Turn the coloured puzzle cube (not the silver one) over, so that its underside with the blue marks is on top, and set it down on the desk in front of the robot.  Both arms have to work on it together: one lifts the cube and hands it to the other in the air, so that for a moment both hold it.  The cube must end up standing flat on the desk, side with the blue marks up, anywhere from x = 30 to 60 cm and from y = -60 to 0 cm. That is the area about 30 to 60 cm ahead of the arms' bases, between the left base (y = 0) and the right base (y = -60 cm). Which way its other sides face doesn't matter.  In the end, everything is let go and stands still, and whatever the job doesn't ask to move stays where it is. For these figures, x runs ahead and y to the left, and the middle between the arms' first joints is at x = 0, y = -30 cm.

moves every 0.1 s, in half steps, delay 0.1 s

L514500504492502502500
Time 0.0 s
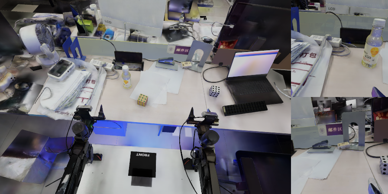C556 R578683362504497600599512496088 L427692366505505600600497495088

L528500509484506503500
L559494522468510505500
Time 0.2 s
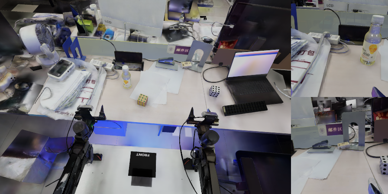C556 R578683362504497600599512496088 L429693367508510599600497493088

L581490535455514509500
L601494545447516511500
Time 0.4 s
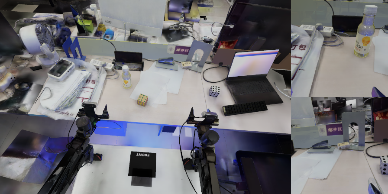C556 R578683362504497600599512496088 L436693369513523597599499487088

L604502549444514514500
L612516548440516516500
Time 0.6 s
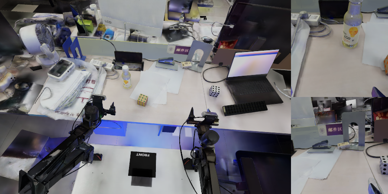C556 R578683362504497600599512496088 L446693373518540590598500481088

L614520548441516518500
L619530542441516518500
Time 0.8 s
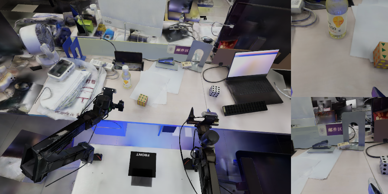C556 R578683362504497600599512496088 L457694379520558579597502475088

L621536537441516518500
L610540528445516518500
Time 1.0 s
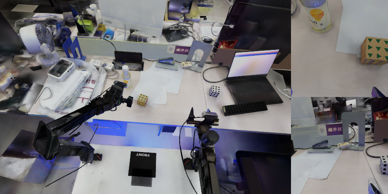C556 R578683362504497600599512496088 L470696384520573565595502469088

L600540523449516519500
L581536512457512517500
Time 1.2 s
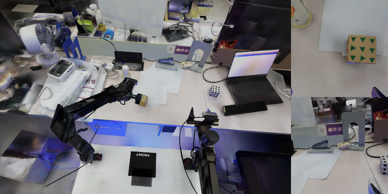C556 R578683362504497600599512496088 L481700387519584551593501464088

L564532504465510515500
L539522497476506511500
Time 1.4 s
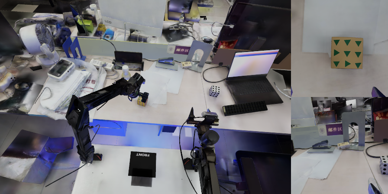C556 R578683362504497600599512496088 L489704389517590539592500460088

L522514496486504508500
L507504494493502504500
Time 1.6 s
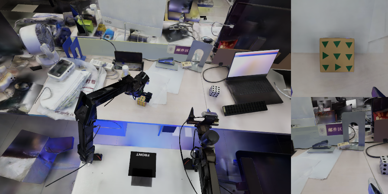C556 R578683362504497600599512496088 L493706390515593532591500458088

L501498496
L499496496
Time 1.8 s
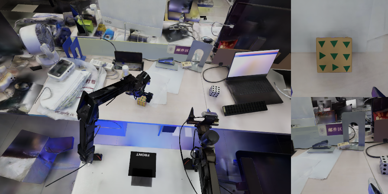C556 R578683362504497600599512496088 L493706389514594531590500457088

L499496496
L499496496
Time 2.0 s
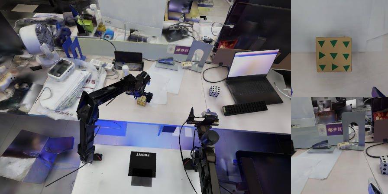C556 R578683362504497600599512496088 L493706389514594531590500457088

L499496496
L499498496
L499498496
L499496498
L499496498
L499496496
L497498497
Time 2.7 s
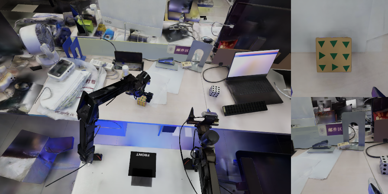C556 R578683362504497600599512496088 L493706389514594530590500457088

L497498497
L497498497
L499498496
L499498496
L499498496
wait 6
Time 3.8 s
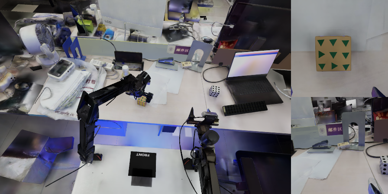C556 R578683362504497600599512496088 L493706389514594530590500457088

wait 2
L502514506
L503530512
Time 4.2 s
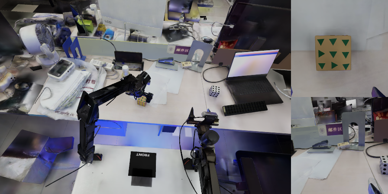C556 R578683362504497600599512496088 L493706389514594530590500457088

L509562524
L512590534
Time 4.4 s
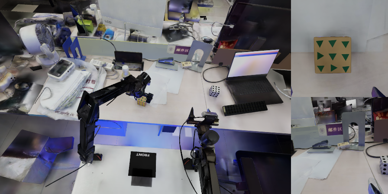C556 R578683362504497600599512496088 L494709390514594530590500457088

L514594533
L513582531
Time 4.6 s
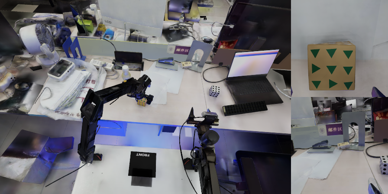C556 R578683362504497600599512496088 L494718392513595530591501458088

L513556523
L509538516
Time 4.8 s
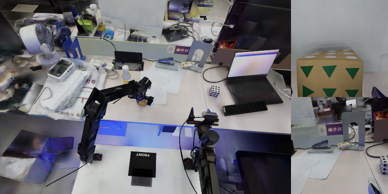C556 R578683362504497600599512496088 L495725395513594530591501458088

L507520508
L504510505
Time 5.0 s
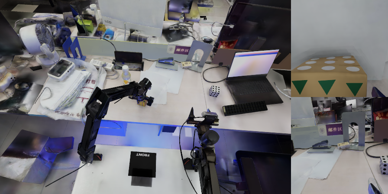C556 R578683362504497600599512496088 L496728396513594531591501458088

L501506502
L501506502
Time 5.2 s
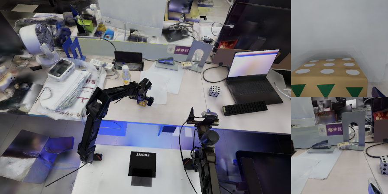C556 R578683362504497600599512496088 L496728396514594531591501458088

L502506499
L502506499
L502506499
L502506499
L502506499
L500504500
hold
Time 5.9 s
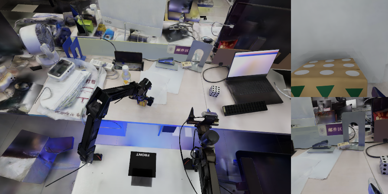C556 R578683362504497600599512496088 L496728396514594531591500458088

hold
hold
L500504500498500501460
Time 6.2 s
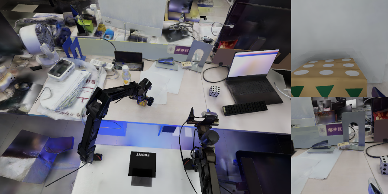C556 R578683362504497600599512496088 L496728396514594531591500458088

L500502500498500501460
L500500500500500500460
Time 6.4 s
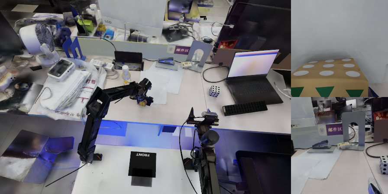C556 R578683362504497600599512496088 L496729396514594530591500458066

L500498500500500500460
L500500500500500500460
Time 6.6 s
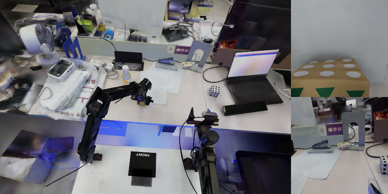C556 R578683362504497600599512496088 L496729396514594530591500458057

L500498500500500500460
R488498503500492500500 L500482500
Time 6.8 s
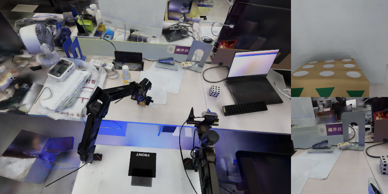C556 R578683362504497600599512496088 L496729396514594530591500458057

R477498507499484498500 L499464498501498498490
R446492516501466498500 L499444496501486477490
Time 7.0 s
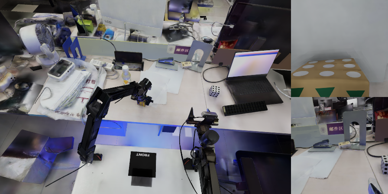C556 R577684362502498600599511498088 L496728396513595529591500458057

R423488523503452497500 L501428496503476455490
R408482527507442496500 L503424495503470441490
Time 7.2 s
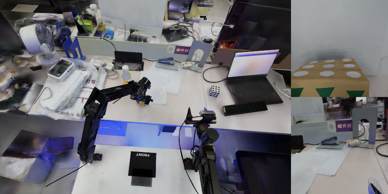C556 R572685364491500600599511509088 L496724394519594530592494461057

R404476526509438495500 L503428495502468437490
R404476526511438495500 L503432489501472433490
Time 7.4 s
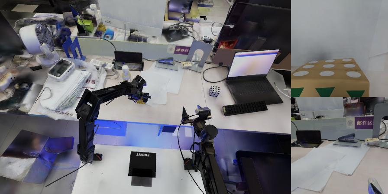C556 R563685367473502596596511527088 L494718394532589533593478471057

R403478524513438494500 L504434484501474431490
R403484524513438496500 L503436482498478430490
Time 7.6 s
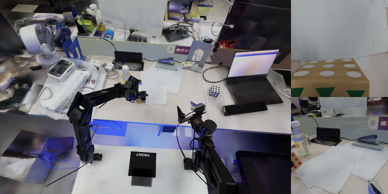C556 R554685370454502589589510545088 L494713392545582536589460479057

R404486522513436496500 L503436482497480428490
R406492521512436497500 L504438478497486428490
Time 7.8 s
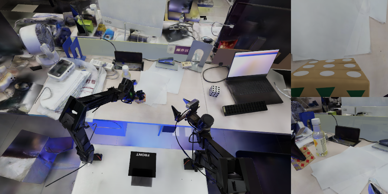C556 R544685373438501578578509562088 L493709389558572539581442487057

R408500519512438497500 L502438479497490426490
R410510514510438497500 L503440476497496426490
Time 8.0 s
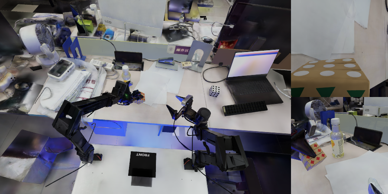C556 R535685376423500564564508577088 L492706386569560541568427493057

R414516511507438496500 L505440474496500424490
R421522509507442496500 L509444472497508428490
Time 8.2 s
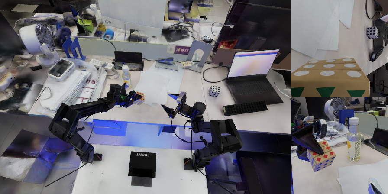C556 R526687377412500548547506588088 L492703384579545541550414497057

R429526506505446496500 L511446474498514430490
R442524502504454499500 L513454480499518440490
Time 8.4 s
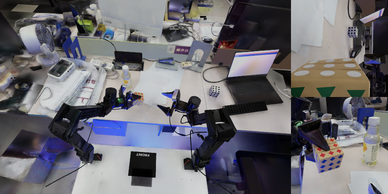C556 R518689378405501531531504595088 L492700381588528539531405499057

R454522499502462499500 L514460483500518450490
R470516496502476499500 L514466490502514466490
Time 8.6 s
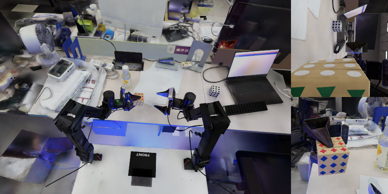C556 R513692379401501517517503598088 L494698379593513534514401500057

R482510497502484499500 L512472492504510478490
R493504498502492499500 L507480496505506488490
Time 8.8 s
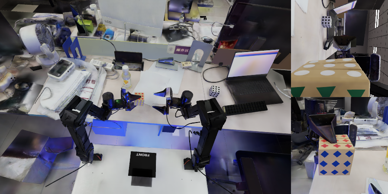C556 R510693378400501510510503599088 L495697379595505531505400501057

R497502497 L503486497504504493490
L501488498505502496490
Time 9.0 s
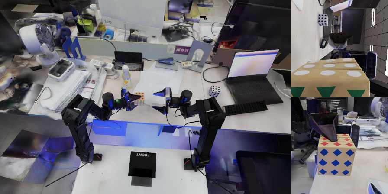C556 R510693378400501508508502600088 L495696379595503530503400501057

L501488498
L502488499
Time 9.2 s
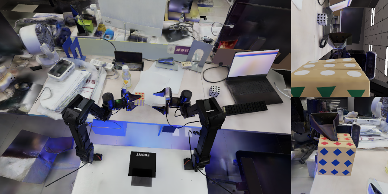C556 R510693378400501508508502600088 L495696378595502530502400501057

L502490499
L502490499
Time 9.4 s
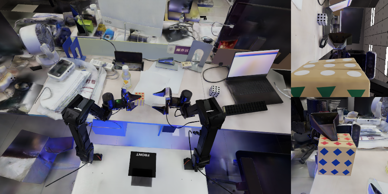C556 R509693378400501508508502600088 L495696378595502530502400501057

L502490499
L502490499
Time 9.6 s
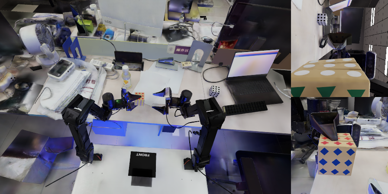C556 R509693378400501507507502600088 L495696378595502530502400500057

L502490499
L502490499
L502488499
L502490499
L500492500
L500492500
